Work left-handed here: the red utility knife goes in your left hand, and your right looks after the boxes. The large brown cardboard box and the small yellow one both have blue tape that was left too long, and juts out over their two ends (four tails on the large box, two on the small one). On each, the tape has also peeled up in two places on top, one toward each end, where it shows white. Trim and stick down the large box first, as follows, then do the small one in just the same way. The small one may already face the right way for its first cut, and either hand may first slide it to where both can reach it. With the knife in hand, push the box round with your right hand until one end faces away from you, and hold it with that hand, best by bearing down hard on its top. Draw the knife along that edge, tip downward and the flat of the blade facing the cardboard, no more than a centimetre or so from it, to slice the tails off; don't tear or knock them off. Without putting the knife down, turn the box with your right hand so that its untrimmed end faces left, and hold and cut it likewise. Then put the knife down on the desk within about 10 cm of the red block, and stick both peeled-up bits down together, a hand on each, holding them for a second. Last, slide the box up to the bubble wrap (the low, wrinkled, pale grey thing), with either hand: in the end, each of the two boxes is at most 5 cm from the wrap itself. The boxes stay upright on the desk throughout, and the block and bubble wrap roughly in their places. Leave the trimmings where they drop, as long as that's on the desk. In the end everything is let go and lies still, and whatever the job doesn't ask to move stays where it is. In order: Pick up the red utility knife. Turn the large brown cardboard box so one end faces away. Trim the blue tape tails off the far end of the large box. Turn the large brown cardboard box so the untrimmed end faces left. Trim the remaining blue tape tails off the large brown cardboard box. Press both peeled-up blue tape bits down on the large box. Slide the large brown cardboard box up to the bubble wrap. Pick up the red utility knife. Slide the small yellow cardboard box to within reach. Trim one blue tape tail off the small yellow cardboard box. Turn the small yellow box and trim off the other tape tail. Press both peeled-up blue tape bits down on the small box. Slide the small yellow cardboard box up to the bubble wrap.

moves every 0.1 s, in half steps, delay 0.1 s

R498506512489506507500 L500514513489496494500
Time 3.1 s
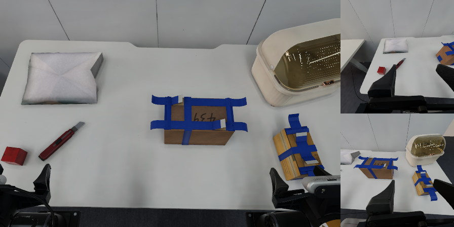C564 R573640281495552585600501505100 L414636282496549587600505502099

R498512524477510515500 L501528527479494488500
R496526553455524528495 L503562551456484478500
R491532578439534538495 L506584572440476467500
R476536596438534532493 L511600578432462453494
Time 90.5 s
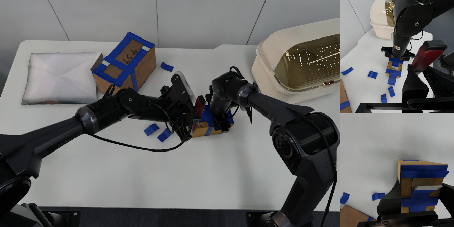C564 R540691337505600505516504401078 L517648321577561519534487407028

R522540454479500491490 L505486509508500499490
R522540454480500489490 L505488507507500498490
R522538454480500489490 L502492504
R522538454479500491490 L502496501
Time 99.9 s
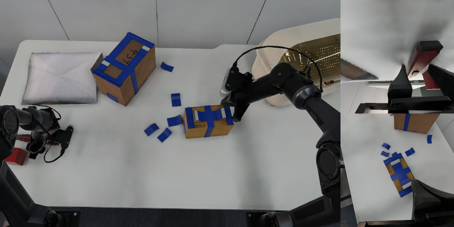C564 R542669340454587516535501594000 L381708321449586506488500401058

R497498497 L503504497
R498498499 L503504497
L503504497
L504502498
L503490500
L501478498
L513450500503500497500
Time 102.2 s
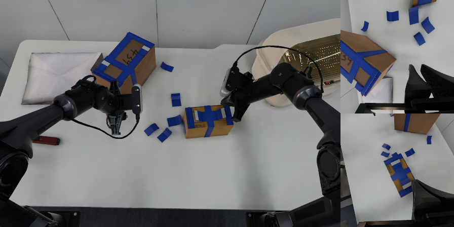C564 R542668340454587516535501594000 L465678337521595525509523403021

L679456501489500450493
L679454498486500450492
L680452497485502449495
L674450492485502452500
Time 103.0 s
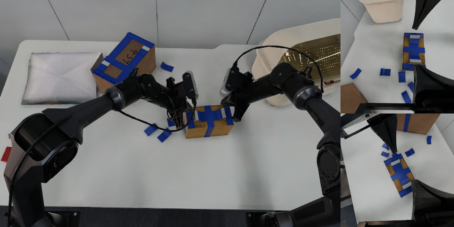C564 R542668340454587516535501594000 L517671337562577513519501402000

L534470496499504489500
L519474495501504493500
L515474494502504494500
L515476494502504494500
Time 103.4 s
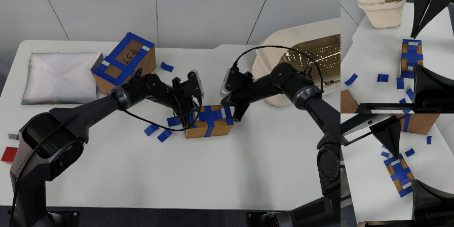C564 R542668340454587516535501594000 L521670337565575512519499402000

L515476494501504496500
L512478494
L508484496
L503492497
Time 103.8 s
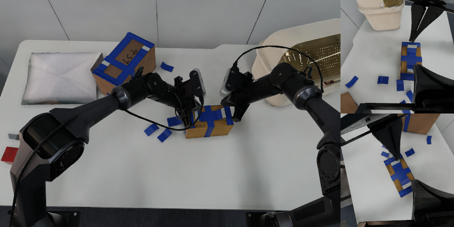C564 R542668340454587516535501594000 L523668336567574512518499402000

L500494500
L499494502
L499494502
L499494502
L499496502
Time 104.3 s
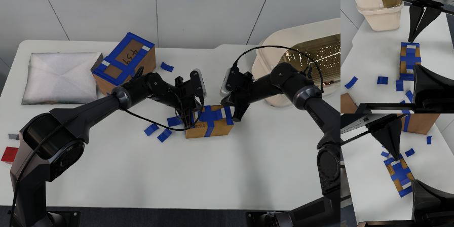C564 R542668340454587516535501594000 L523668336567574511517499402000

hold
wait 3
R501506498 L500506500
R501514496 L500512500
R502528491 L500526500
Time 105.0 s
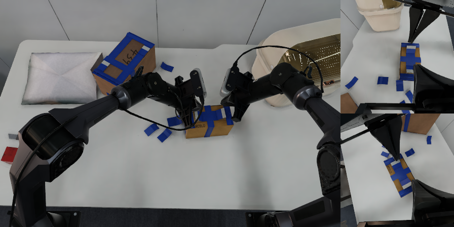C564 R542668340454587516535501594000 L523667336567573511518499402000

R504540485 L500542497
R506548487 L500554497
R507552488 L500562500
R506550492 L499562502
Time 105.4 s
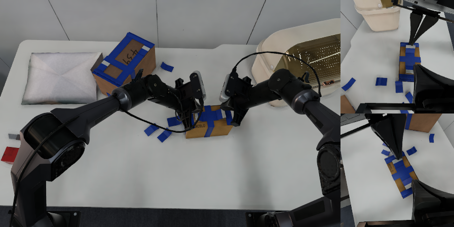C564 R542673338454587517534500594000 L523670335568572510517499401000

R505550494 L499558502
R504548495496502499500 L497556500
R502546494 L496556499
R505544491494502498500 L491560495498500506500
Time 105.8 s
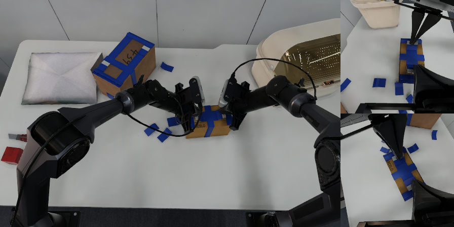C564 R542679338454587517535500594000 L523677335568572511517499401000

R504540488493500497500 L488558493495500509500
R504538485493498497500 L486556491495500509500
R504534485491498498500 L488550493495500509500
R504532483491498498500 L486550491495500509500
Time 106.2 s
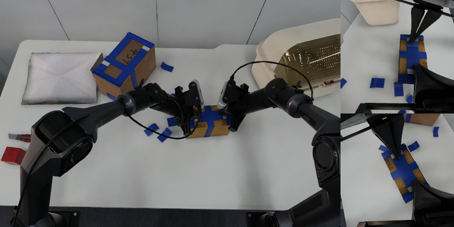C564 R543682338454587517535500594000 L523681335568573510516498401000

R505530481491498498500 L486552489495500509500
R505530481491498498500 L484554487494502511500
R505532481491498498500 L484556487494502511500
R505534478490498497500 L484558485494502511500
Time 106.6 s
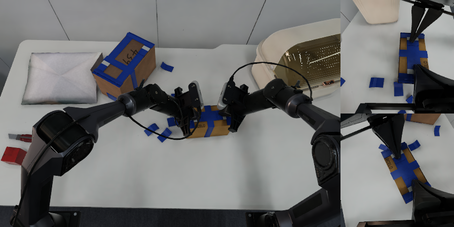C564 R543682338455587517535500594000 L523682335567573510517498401000

R505534478490500497500 L481560485493502512500
R506534477488500498500 L481562485493502512500
R505534475488498498500 L483562483493502512500
R505534475488498498500 L481560485493502512500
R506534477490498497500 L481560485493502512500
R506534477490498497500 L483562483493502512500
R505532478490500497500 L481560485493502512500
R503532477490498497500 L483556486494502511500
R505532478488498498500 L484558485494502511500
R503532477488498498500 L484558485494502511500
R503532477490498497500 L483558483493502512500
R505532478490500497500 L483558483493502512500
R505532478490500497500 L483558486494502511500
R505532478488498498500 L484556485494502511500
R505532478490498497500 L484556485494502511500
R503532477490498497500 L483558483493502512500
R505532478490498497500 L483558483493502512500
R503532477488500498500 L484556485494502511500
R504528480490500500500 L486548489495500509500
R503522484491500498500 L489538491497500507500
R503508490493500499500 L493518497499500504514
R503494493497500500500 L496498502502498501506
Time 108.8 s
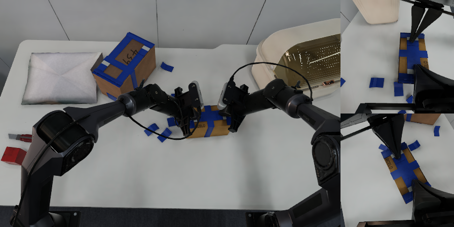C564 R543682338454587517535500594000 L523682334567573510516498401002

R513470493499502502514 L495482503502498501506
R522448492499504502507 L492466507
R538434482499512502513 L495462506501500508521
R547428474499518502509 L498458506501502514518
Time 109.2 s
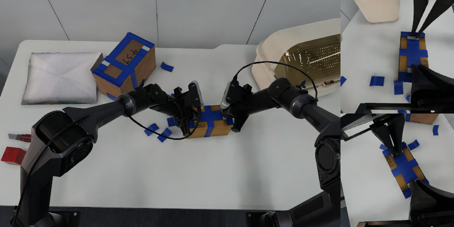C564 R545679337455587517537501593010 L522681335565575510517498402014

R556438460497526500526 L503464505501504521527
R557450448494530501521 L507472501500506526520
R540470457494522501510 L507482498498504519509
R540472457496524502520 L504496495496504520520
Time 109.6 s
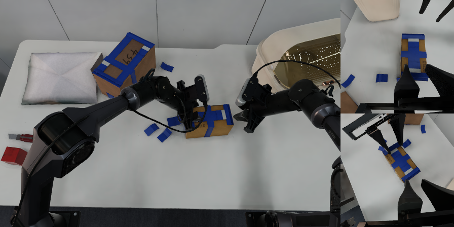C564 R554669332457587523550502587036 L522676336557582509515500401045

R546468452497528503520 L504500495495504525520
R537474461499522502510 L505498497498502519509
R537474458499526502520 L505496497498502519520
R538474456500528500520 L507496498498502519520
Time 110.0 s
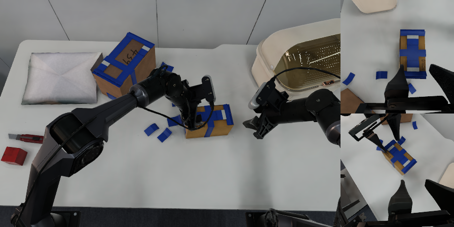C564 R561664326460587529562502578061 L523677335546588505513499401070

R534476458500526500510 L506496499498502519509
R530478463500522500518 L503496497499504514513
R525482466500520500517 L503494497498504512512
R522484469500518500508 L504494498500502510506
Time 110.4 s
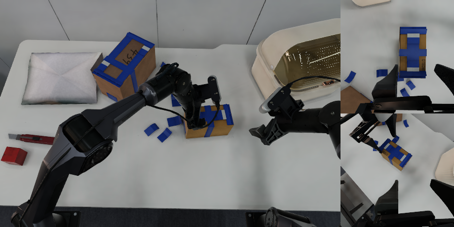C564 R567661320465587535573501568088 L523677335538593503511499401093

R519488474500516500500 L504494498499502507500
R515490479500512500500 L504494498
R511492483500508500500 L504494498500502503500
R508492483500508500508 L504494498
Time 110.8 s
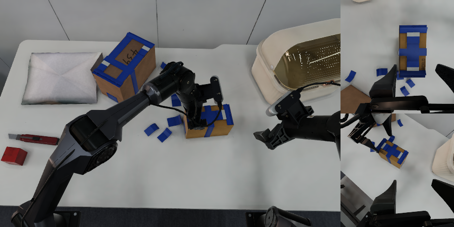C564 R570659317468587539579501562092 L523677335534594502511498401096

R509492482500508500508 L504494498
R509492482500510500500 L503494500502500501500
R508492483500508500500 L503496500
R504496488
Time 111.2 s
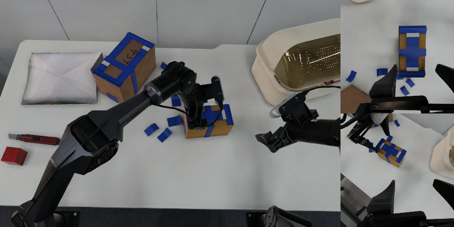C564 R572657315471586541582500558099 L524676335533594502510499401096

R502498491
R501498493
R499498494
R499498494
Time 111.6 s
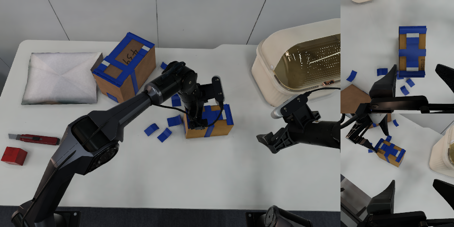C564 R572657314471586542582500557099 L524676335533595503510499401096

R499498494
R501498496
hold
hold
hold
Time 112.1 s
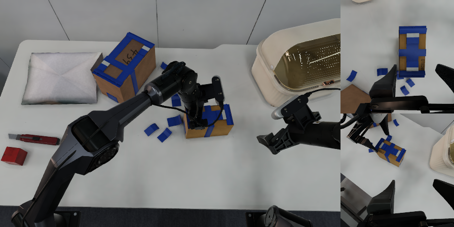C564 R572657313471586541582500557099 L524676335532595503510499401096

hold
L504512501
L509524502
L517548504
L525566507502500501500
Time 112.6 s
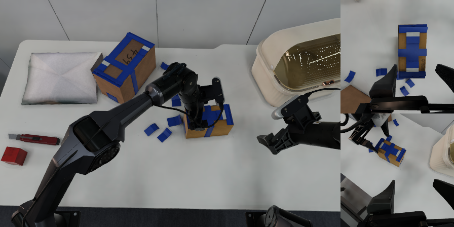C564 R572657313471586541582500557099 L524679335531595502510498401096

L528566510
L527558511
L520534511503500497491
L514514511504498495491
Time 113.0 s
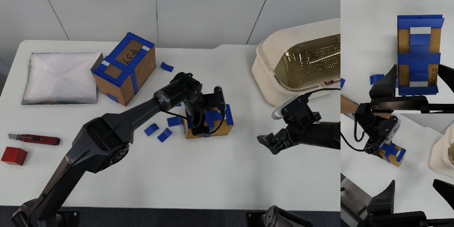C564 R572657313471586541582500557099 L527690334529596500510497400095

L504504508503498497482
L498500506503498497486
L456508498500500500488
L418514490497500503493
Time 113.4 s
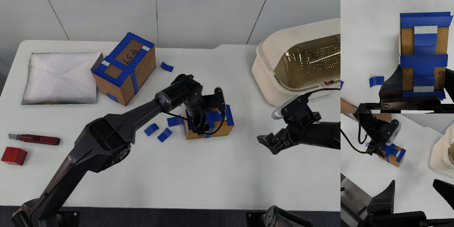C564 R572657313471586541582500557099 L527692335530595501510498401075

L378514486497502503495
L350514489
L340512491
L339510493500500500506
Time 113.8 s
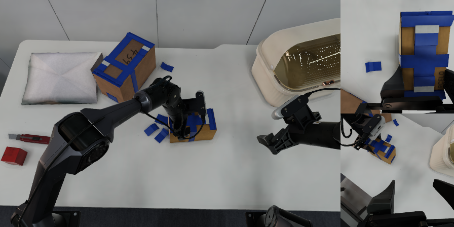C564 R572657313471586541582500557099 L509692331529596500508497400073

L342506495
L342504495
L344502499
L345500504504500498500
